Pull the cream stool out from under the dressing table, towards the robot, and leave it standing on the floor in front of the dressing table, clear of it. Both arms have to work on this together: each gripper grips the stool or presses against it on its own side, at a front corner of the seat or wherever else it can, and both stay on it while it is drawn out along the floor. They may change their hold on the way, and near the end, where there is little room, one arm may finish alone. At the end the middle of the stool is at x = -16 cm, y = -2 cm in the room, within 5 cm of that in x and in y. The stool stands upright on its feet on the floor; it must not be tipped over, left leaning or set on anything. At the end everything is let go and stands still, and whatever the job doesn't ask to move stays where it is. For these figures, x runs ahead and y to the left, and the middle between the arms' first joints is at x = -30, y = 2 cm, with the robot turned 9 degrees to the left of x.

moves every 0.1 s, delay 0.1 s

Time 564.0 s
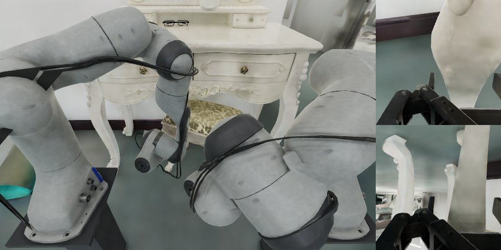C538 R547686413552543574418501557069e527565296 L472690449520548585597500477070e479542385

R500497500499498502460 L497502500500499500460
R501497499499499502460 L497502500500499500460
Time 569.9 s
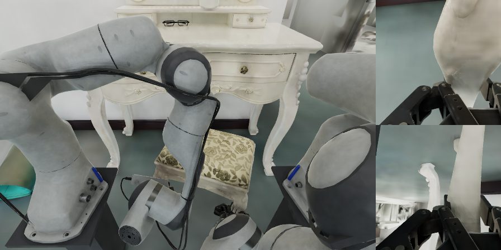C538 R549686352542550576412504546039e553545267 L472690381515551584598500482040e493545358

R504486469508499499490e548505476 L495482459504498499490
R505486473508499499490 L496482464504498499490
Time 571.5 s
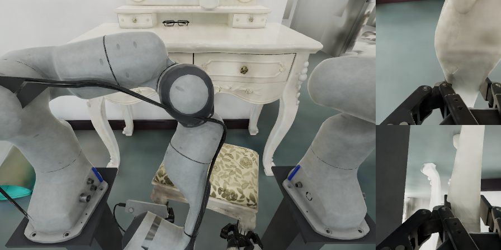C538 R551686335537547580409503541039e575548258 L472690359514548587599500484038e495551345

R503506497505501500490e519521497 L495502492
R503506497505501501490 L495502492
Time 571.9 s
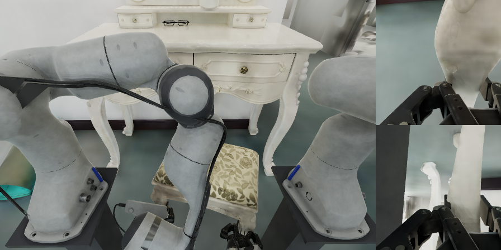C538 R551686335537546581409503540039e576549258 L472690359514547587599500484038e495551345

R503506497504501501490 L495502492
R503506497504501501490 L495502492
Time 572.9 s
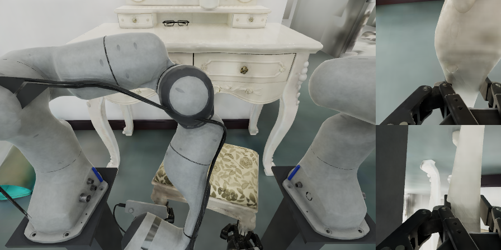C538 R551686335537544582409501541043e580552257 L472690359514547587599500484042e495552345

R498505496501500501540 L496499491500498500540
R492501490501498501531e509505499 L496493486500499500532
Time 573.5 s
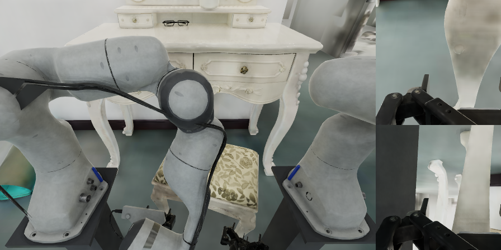C538 R553685331541543580411502545087e581552257 L470691354511548587599501487088e495553342

R483495489500496501500 L501485484
R483495490500496501500 L502485487
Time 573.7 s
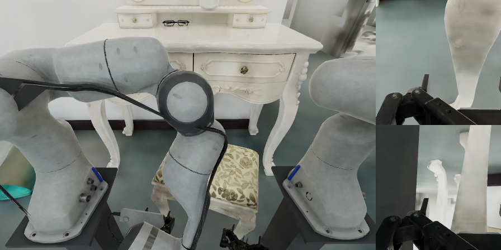C538 R552685329541543581410502544087e582552257 L469690351512548587599501486087e496553340

R484495490500497501500 L503484490
R485494490500497501500e510501498 L503484491
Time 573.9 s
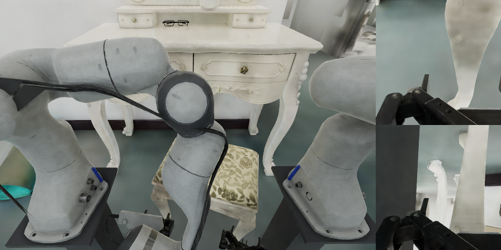C538 R551684328541543581410502544087e582552257 L469690349511549586599501487087e496553339

R485493490500496501500e511501498 L504483491e501486489
R485493490500496501500 L504482491e501485487
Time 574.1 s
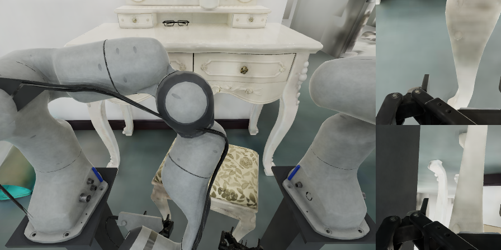C538 R550684327541543580411501545087e582551257 L468690348511549586599501487087e496553338

R487495493500496501500 L505483493
R488497496500496501500 L506484495
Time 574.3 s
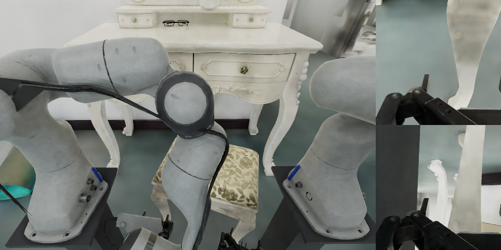C538 R550683325541543581410501545087e583551257 L468689347511549587599501487087e496552337

R489498498500496501500 L506486497
R489498499500496501500 L506487499
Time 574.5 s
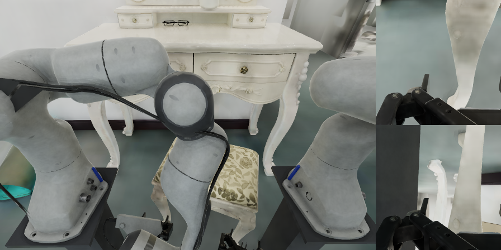C538 R550683325540543581410501544087e584551257 L468689346511548587599501487087e496552336

R489498499500497501500 L505487500
R489498499500497501500 L505487500
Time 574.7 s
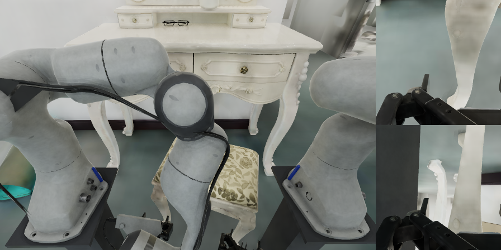C538 R550683325540543581410501544087e584551257 L468688346511548587599501487087e496552336

R489499499500497501500 L505487500
R489499499500496501500 L505487500
R489499499500496501500 L505487500
R489499499500496501500 L505488499
R489499499500496501500 L503489499
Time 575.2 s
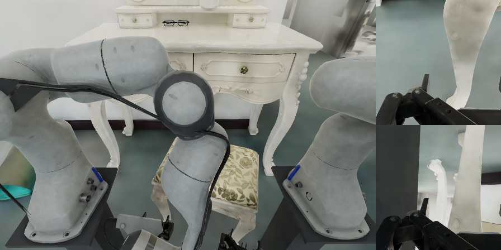C538 R550683325540543581410501544087e584551257 L469688346511548587599500487087e496551336

R489499499500496501500 L501492500
R490499499500497500500 L500494500
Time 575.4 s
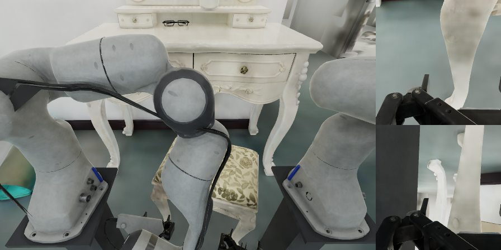C538 R549682324540543581410500544087e584551257 L470687346511548587599500487087e496550336

R493500501 L499496501
R495500502 L499496501
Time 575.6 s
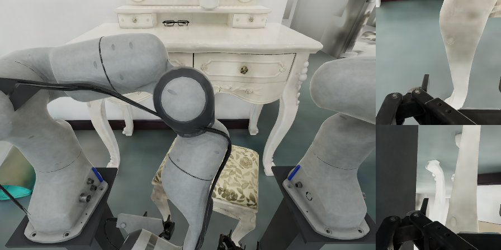C538 R548682324539544581410500543087e585551256 L470686346512548587599500487087e496550335

R496500503 L499497501
R497500503 L499497501
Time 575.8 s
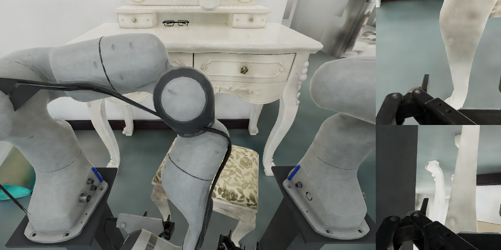C538 R548682323539544581410500543087e585551256 L470686346512548587599500487087e496550335

R497500503 L499497501
R497500503 L499497501
R497500503 L499497501
R497500503 L499497501
R497500503 L500497500
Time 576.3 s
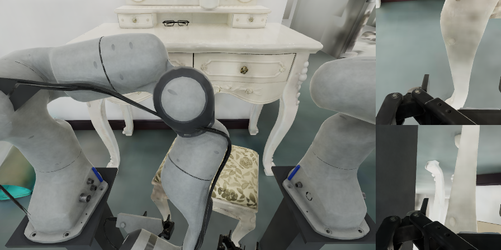C538 R548682323539544581410500543087e585551256 L469686346512548587599500486087e496550335

R497500503
R498501502
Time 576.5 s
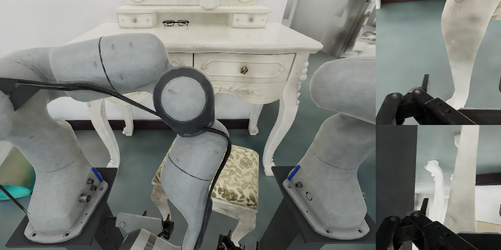C538 R548682324538543581409501542087e585551256 L469686346512547587599500486087e496549335

R498501501
hold
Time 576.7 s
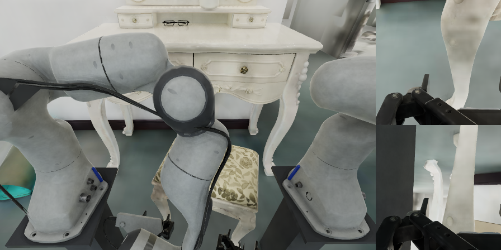C538 R547682324538543582409501542087e585552257 L469685346512547587599500486087e496549335

hold
hold
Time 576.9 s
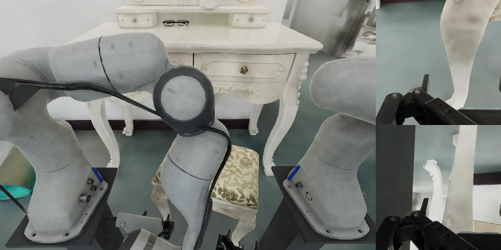C538 R547682324538543582409501542087e585552257 L469685346512547587599500486087e496549335

hold
hold
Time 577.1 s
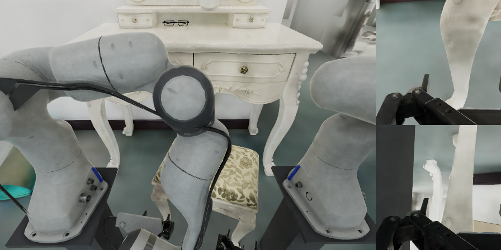C538 R547682324538543582409501542087e585552257 L469685346512547587599500486087e496549335

hold
hold
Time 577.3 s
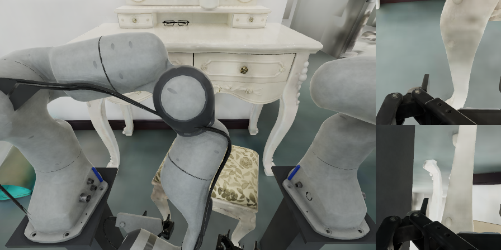C538 R547682324538543582409501541087e585552257 L469685346512547587599500486087e496549335

hold
hold
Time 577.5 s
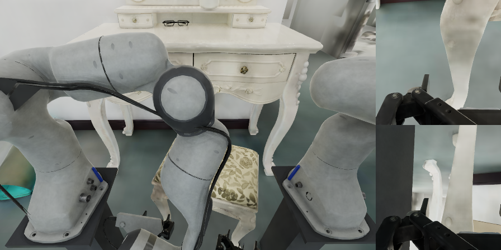C538 R547682324538543582409501541087e585552257 L469685346512547587599500486087e496549335

hold
hold
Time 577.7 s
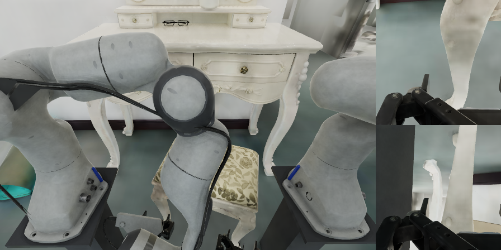C538 R547682324538543582409501541087e585552257 L469685346512547587599500486087e496549335

hold
hold
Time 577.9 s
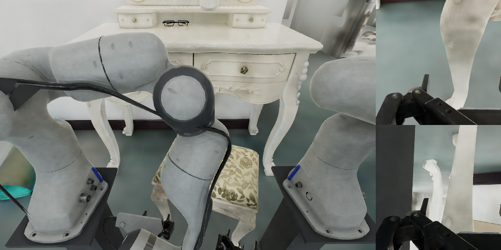C538 R547682324538543582409501541087e585552257 L469685346512547587599500486087e496549335

done
